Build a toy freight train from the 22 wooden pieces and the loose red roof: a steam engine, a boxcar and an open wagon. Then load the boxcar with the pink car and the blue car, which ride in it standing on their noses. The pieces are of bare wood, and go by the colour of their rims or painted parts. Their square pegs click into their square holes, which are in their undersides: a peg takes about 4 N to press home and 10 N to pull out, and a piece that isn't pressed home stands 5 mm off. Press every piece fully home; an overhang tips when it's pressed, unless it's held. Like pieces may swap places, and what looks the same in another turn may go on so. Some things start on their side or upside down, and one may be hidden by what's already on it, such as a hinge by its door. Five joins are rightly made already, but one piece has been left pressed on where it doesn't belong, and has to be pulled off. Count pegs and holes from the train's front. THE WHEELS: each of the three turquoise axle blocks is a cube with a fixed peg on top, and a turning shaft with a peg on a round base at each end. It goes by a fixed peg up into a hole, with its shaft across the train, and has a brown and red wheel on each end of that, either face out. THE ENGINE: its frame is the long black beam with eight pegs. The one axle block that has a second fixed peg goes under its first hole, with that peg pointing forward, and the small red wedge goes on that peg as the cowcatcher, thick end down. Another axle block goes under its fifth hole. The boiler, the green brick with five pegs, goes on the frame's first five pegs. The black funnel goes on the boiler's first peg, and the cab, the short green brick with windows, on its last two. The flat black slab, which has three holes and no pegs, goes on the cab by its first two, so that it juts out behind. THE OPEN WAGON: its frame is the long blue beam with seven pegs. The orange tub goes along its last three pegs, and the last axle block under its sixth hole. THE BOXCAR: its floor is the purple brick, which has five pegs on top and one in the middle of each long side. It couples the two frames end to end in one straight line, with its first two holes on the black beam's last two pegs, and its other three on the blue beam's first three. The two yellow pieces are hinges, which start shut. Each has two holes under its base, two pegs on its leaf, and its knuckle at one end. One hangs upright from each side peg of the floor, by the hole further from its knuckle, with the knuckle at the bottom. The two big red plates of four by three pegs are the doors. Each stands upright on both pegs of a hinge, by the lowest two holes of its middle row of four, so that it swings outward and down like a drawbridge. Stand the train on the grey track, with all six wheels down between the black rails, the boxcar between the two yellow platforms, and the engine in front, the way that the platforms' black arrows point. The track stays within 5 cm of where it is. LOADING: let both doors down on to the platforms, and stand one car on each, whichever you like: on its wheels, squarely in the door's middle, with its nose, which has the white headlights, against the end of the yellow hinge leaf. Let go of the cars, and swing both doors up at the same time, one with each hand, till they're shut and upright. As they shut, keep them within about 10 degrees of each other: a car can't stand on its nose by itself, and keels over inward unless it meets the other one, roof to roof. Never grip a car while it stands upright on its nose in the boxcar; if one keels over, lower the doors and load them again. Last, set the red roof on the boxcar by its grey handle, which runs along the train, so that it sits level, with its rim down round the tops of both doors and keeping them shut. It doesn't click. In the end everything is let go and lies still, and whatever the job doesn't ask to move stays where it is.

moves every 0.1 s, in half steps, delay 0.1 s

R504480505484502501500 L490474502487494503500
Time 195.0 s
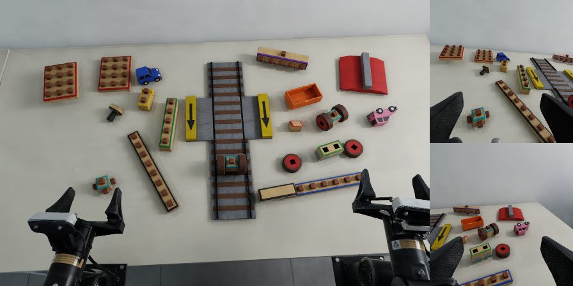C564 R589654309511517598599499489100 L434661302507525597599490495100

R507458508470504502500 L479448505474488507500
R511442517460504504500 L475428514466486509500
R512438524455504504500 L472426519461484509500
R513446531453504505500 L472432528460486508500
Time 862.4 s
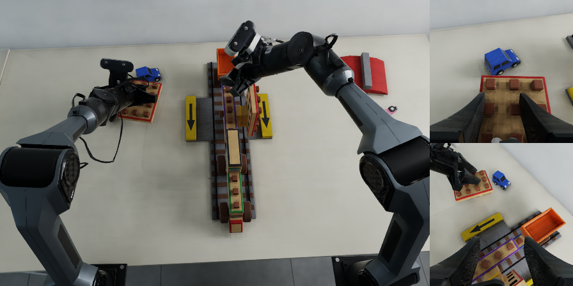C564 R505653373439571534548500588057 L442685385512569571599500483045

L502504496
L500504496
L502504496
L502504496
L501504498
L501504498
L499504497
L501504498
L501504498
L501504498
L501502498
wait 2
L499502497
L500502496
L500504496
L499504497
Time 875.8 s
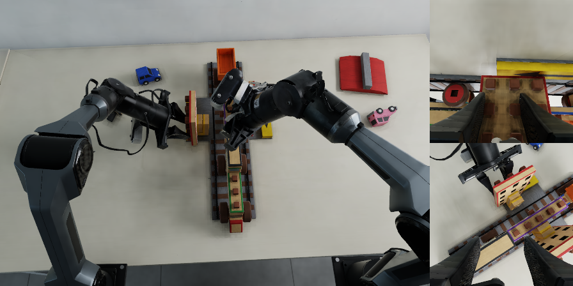C564 R506654338458587524549500587057 L480690354569572500498501600045

L531470514
L530470516
L523470512
L519470512504496497490
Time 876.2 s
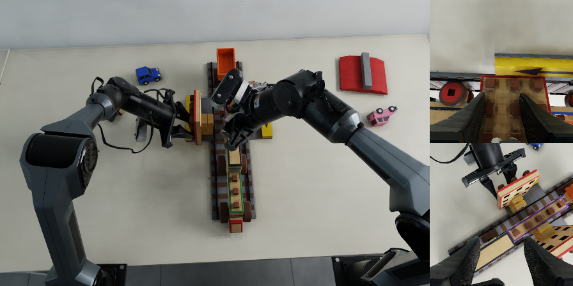C564 R506654338458587524549500587057 L483690354569572499499502600045

L514466512505496496490
L513466514506496497490
L511466513506498497490
L511466513506498497490
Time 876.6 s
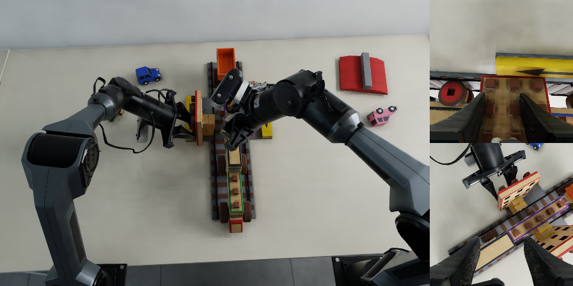C564 R506654338458587524549500587057 L483690354569572499498503600045

L511466513506498497490
L511466513506498497490
L511466513506498497490
L511470510506498497490
L508476506
L504484505
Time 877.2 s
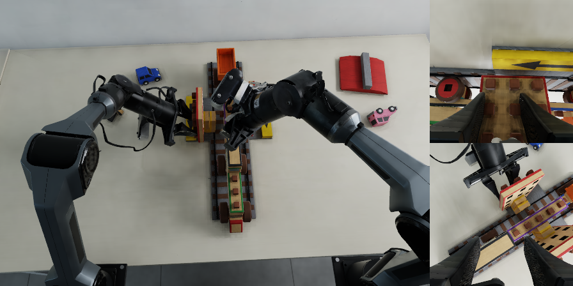C564 R506654338458587524549500587057 L484688356570571501497501600045

L503490504
L501490503
L501490503
L501492503
L501492503
L501492503
L501492503
L501490503
L502492501
L502494501
L502496501
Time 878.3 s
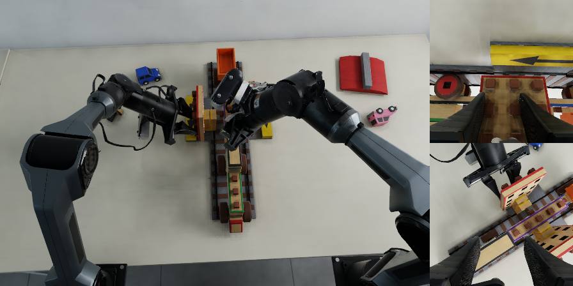C564 R506654338458587524549500587057 L484687356570571502497500600045

L502496501
L502496501
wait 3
L505496503
L509494505502498501490
L511496506
L508500506
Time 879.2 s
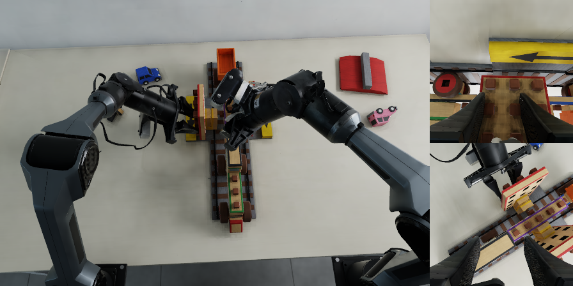C564 R506654338458587524549500587057 L486686356570571502497500600045

L505500507
L503502508
L501504507
L500506504
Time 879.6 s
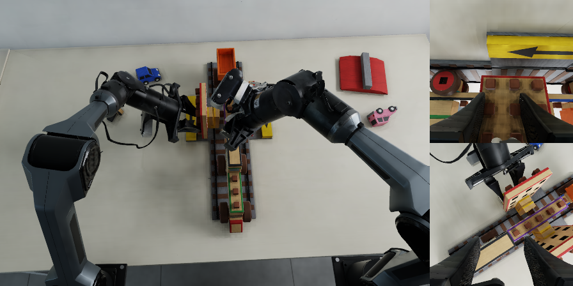C564 R506654338458587524549500587057 L487685357571571503497499600045

L498508504
L499508502
L499508502
L499508502
L499510502
L499508502
L499508502
L497508501
